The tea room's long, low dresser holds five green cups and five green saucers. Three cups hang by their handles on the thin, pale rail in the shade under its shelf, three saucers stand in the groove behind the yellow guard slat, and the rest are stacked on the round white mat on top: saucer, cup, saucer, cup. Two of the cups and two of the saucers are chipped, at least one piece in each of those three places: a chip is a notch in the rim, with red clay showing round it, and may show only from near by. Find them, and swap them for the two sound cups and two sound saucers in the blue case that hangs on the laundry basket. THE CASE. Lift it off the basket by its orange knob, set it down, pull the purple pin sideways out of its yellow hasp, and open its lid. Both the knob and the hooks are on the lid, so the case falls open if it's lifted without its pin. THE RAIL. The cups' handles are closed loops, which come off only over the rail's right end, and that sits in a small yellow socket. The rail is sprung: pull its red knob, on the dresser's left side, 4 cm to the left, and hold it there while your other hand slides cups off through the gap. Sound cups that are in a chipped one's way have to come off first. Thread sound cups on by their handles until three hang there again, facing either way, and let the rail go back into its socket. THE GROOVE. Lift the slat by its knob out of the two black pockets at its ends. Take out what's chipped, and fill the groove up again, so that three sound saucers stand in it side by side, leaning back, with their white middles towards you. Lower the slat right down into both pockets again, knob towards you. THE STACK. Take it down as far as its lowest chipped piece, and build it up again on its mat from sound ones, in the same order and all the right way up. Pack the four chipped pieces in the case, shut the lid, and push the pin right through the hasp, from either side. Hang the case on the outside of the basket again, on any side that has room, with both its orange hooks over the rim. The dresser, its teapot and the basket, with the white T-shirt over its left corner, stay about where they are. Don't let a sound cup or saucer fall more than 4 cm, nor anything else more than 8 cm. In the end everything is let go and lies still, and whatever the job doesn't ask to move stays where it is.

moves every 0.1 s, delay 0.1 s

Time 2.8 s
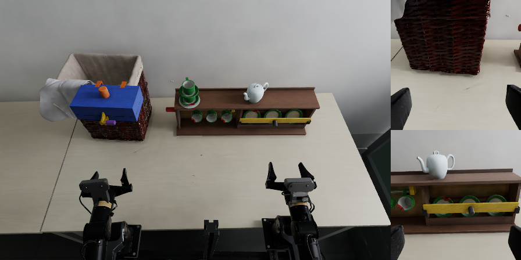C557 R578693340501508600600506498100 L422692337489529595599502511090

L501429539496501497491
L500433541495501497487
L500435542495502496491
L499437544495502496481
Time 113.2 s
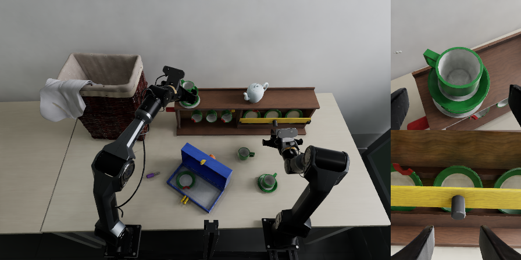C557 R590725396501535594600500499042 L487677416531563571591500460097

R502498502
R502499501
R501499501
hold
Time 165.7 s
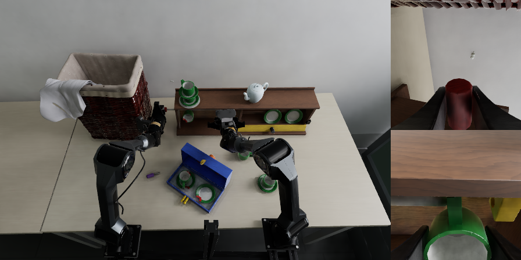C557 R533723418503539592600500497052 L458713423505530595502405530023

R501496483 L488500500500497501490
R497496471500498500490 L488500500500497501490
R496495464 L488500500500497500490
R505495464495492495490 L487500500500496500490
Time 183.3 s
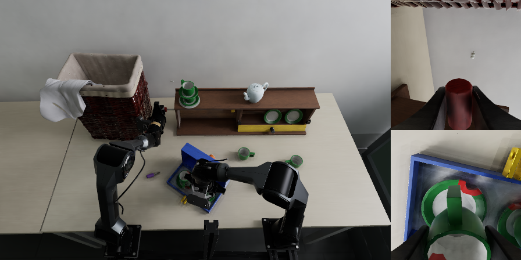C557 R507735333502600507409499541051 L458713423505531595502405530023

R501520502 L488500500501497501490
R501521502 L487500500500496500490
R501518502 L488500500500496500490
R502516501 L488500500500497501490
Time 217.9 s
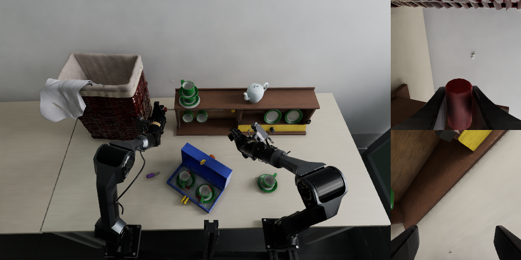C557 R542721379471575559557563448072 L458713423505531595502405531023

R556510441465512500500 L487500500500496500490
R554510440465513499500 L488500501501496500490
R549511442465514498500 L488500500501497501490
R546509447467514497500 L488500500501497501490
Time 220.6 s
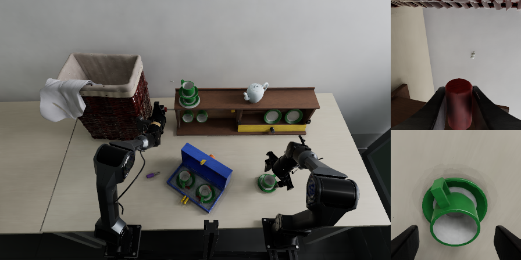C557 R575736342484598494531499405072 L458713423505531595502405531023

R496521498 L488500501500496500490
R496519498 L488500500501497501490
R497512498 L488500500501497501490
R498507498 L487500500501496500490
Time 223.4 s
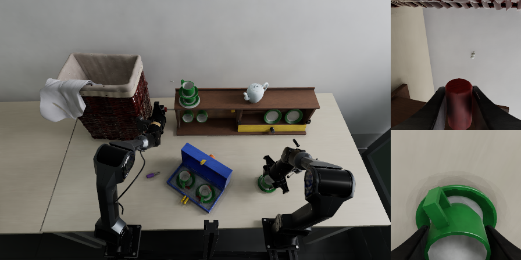C557 R574743342484599495530500405051 L458713423505531595502405531023

R490467522516491499490 L487500500500496500490
R483468539526486498490 L487500500500496500490
R477469551532482498490 L488500500501497501490
R471473562536480498490 L488500500501497501490
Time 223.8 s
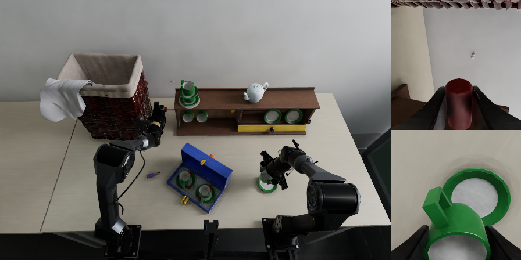C557 R569735347484598509541515410051 L458713423505531595502405531023

R468476567538480497490 L488500500501496500490
R465478570539481495490 L488500500501496500490
R463480572538482493490 L488500501501497501490
R460480572537483488490 L487500501501497501490
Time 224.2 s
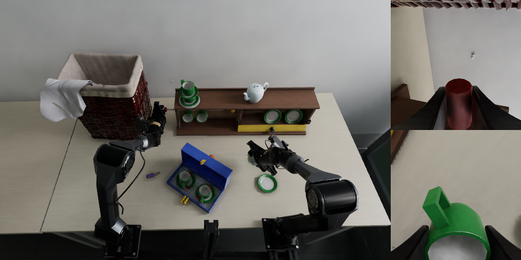C557 R557731366481589542561544434051 L458713423505531595502405531023

R459478573538485485490 L487500500501496500490
R458475572537488480490 L488500500500496500490
R460473571536492477490 L488500501501497500490
R469474562531496478490 L488500500501497501490
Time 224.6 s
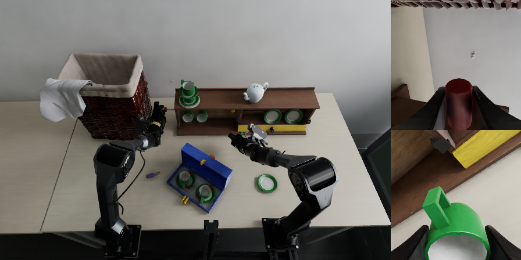C557 R543728387483570569579552467051 L458713423505531595502405531023

R476475553527498480490 L487500500501496500490
R484479540520499485490 L487500501501496500490
R490482530516500489490 L488500501501497500490
R495485520510501494490 L488500500501497500490
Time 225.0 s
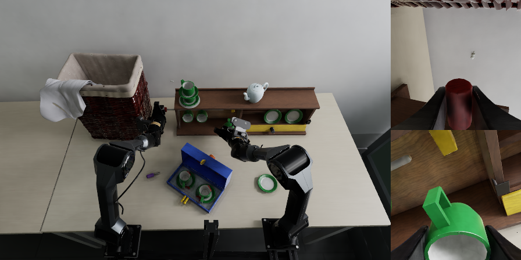C557 R535725401493553584590539483051 L458713423505531595502405531023

R497486513507501498490 L488500500500496500490
R497487509504500500490 L487500501500496500490
R498488508504500501490 L488500500501497501490
R498488508504500502490 L487500500501496501490
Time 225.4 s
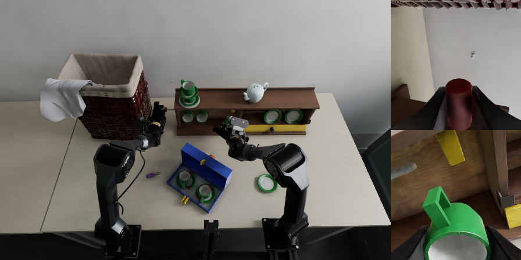C557 R535725404495550587592536484051 L458713423505531595502405531023

R498488508504500502490 L487500501501496500490
R498489506503500501490 L488500500501497501490
R498492504 L488500500500496501490
R499495502 L488500501501496500490
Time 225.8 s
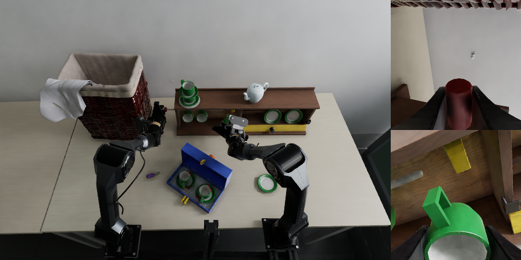C557 R534723405495548588592537485051 L458713423505531595502405531023

R500497501 L488500500501497501490
R500498500 L488500500501497501490
R500498500 L487500501501496500490
L487500501500496500490
L488500500501497501490
L488500500501497501490
L488500500500496500490
L487500501501496500490
L488500501501497501490
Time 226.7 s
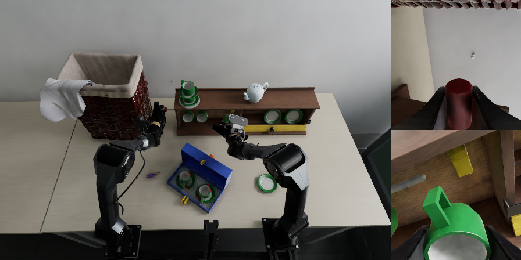C557 R534722405495547588592538485051 L458713423505531595502405531023

L488500500501496500490
R502498512 L488500500500496500490
R504496524 L487500501501497501490
R504498529 L488500500501497501490
R503505526 L488500500501496500490
R498510518 L487500501500496500490
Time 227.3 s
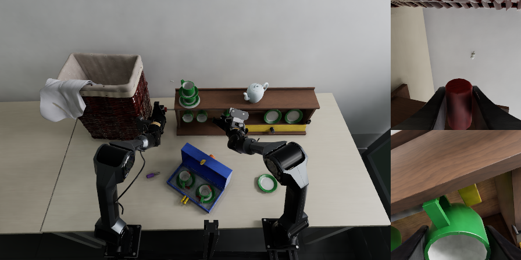C557 R534719413495545589591539486051 L458713423505531595502405531023

R496508514 L487500501501497501490
R491508508 L488500500501497501490
R487508504 L487500500501496500490
R479507502 L487500501500496500490
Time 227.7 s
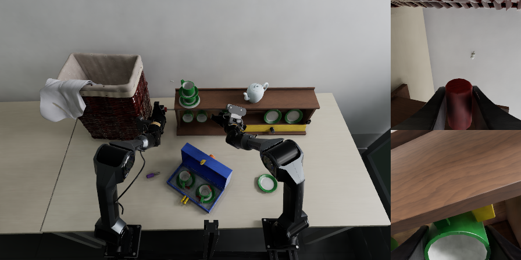C557 R533719417495546589592537486051 L458713423505531595502405531023

R471506500 L488500501500496500490
R473506501 L488500500501497501490
R482507503 L488500500501497501490
R493507503 L487500501500496500490
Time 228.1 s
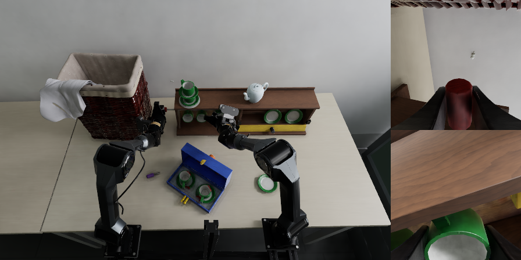C557 R524720417494546588592537487051 L458713423505531595502405531023

R499507502 L487500501501496500490
R500507501 L488500500501497501490
R500507501 L488500500501496501490
R500506500 L488500501501496500490
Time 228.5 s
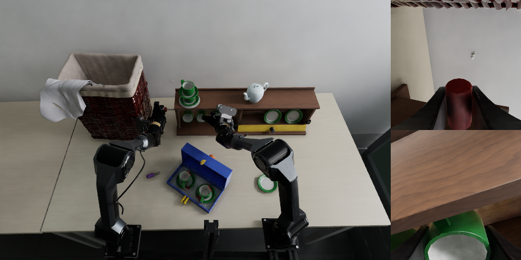C557 R523721418494546589592538486051 L458713423505531595502405531023

R500504500 L488500501501497501490
R500501500 L487500500501497501490
L487500500501496500490
L487500500501496500490
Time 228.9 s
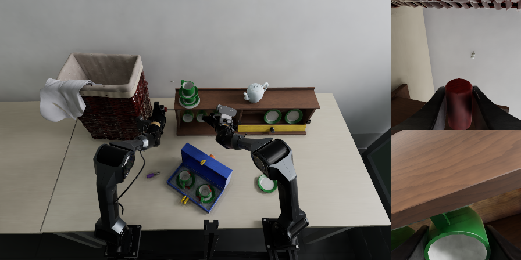C557 R523722418495547588592537486051 L458713423505531595502405531023

L488500501501496500490
L488500501501497501490
L488500500501497501490
L488500500501496500490
R500500499500500501514 L488500500501496500490
R500500499500500501512 L488500501501497501490
R500501499500500501507 L488500500500497501490
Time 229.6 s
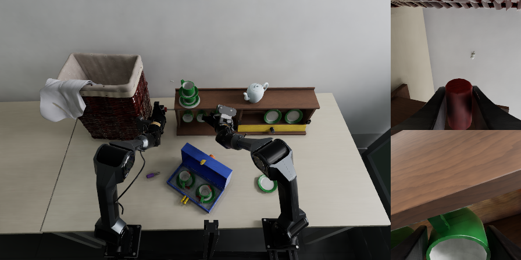C557 R523722418495547588592537486059 L458713423505531595502405531023

L487500500500496500490
L487500501501496500490
L488500500501497501490
R500497490 L488500500501497501490
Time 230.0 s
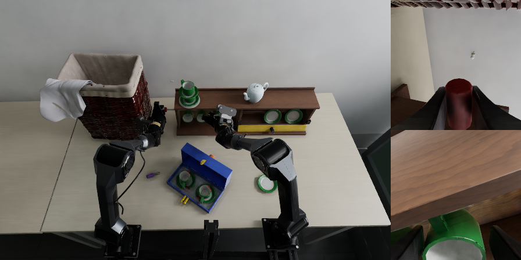C557 R523722418495547588591538485062 L458713423505531595502405531023

R501492481 L488500501500496500490
R503488475 L487500501501496500490
R502484473 L488500500501497501490
R503487478 L496500500501497500490
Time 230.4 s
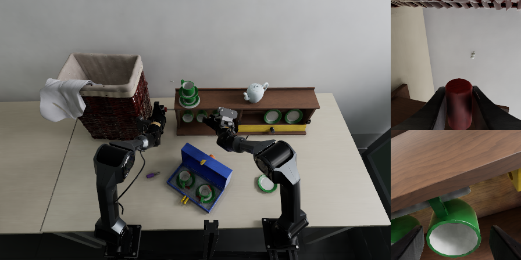C557 R523720413494547588592537486062 L458713423505531595502405531023

R503490483 L505500499501497500490
R503495490 L512500499501497500490
R502498495 L519500499
R502499498 L523499499
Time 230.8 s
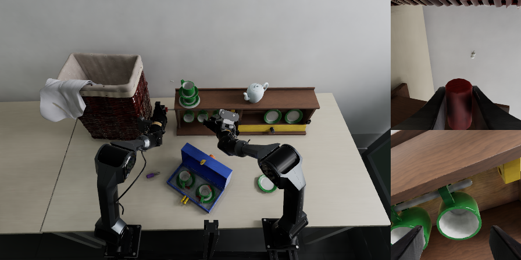C557 R524717408494547588591539486062 L460713423504531595502405531023

R502499498 L524499499
R502500498 L523499499
R502499498 L522499499
R502499499 L515499499
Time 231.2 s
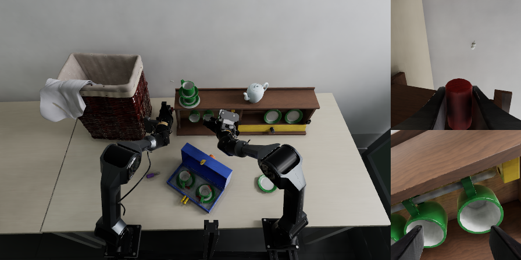C557 R524717408494547588591538486062 L466713423503531595502405531023

L510499499
L507499499
L506499499
L506499499
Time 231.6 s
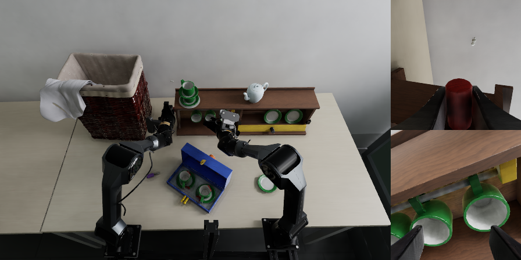C557 R524716407495547588591538485062 L468713423503531595502405531023

L506499499
L505499499
L505499499
L504499500
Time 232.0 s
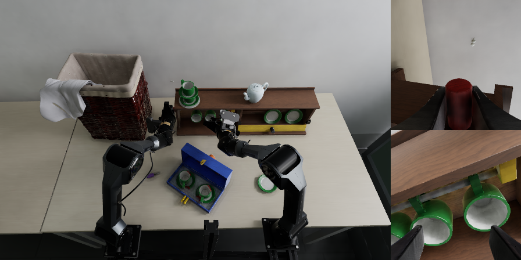C557 R524717407495547588591538485062 L468713423502530595501405530023

L503499500
L503499500
L503499500
L503499500
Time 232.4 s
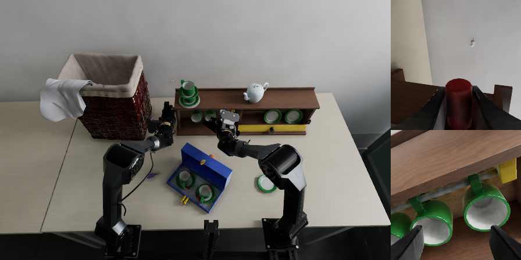C557 R524717407495547588591538485062 L468713423501530595501405530023

L503499500
L503499500
L502499500
L502500500
L502500500
L502499500
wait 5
R509505491495496499500 L501500500499500500522
R518510483491491499500 L502500500499500500522
R529517468484485498517 L500498489499501501514
R536522458479480497517 L497497479
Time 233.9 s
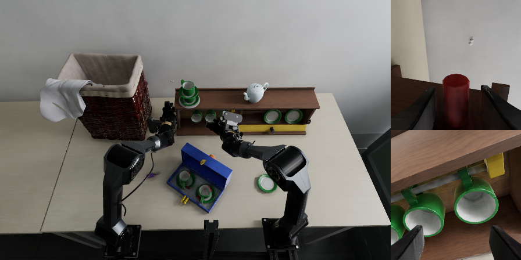C557 R528718403491552585592536488067 L469712422501529596498404529043

R539524449475479496508 L496494470
R539525444472479495500 L495493467
R539523441471481492513 L494495472
R539520440471482490513 L493497479
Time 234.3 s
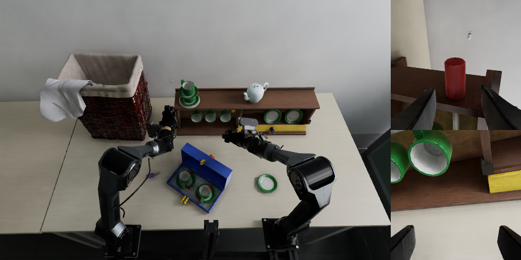C557 R542724388477572565595531499082 L470709414503529596500404529043

R541519440470485487506 L493501488
R542518440470486485500 L493502494
R541516441469488485508 L494503497
R542513442469489485508 L494503497
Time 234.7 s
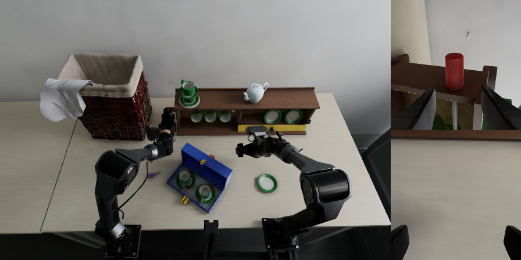C557 R555729368479591535598519509093 L470708410503529596499404529043

R540510446470490485505 L494504497
R538508451472491485500 L494504497
R532507460476492487500 L495503498
R528508467478493488500 L496501500
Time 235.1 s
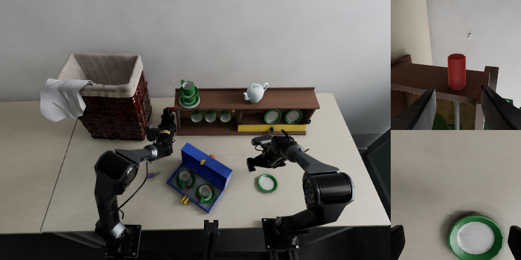C557 R568732351493600503598507517099 L469709410503530595500405530043

R520507477483495491500 L497501500
R515506483487497493500
R509504490491499496500
R506502495495500498500
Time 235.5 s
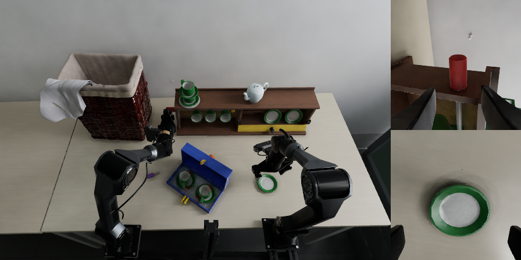C557 R574734344502599488597501523099 L469709409502530595501405530043

R504501498496500498500
R504501498497501499500
R503501498497501499500
R503501498497501499500
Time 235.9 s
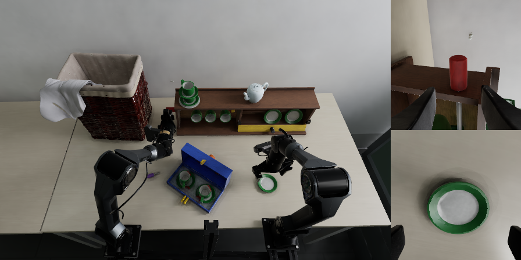C557 R574734344503599487597501523099 L469709409502530595501405530043

R503500499
R502500499
hold
hold
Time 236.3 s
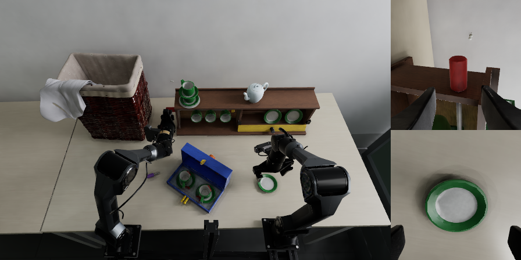C557 R575734343503599485597500523099 L469709409502530595501405530043

hold
R500509499
R501519497
R501525496
R501527496
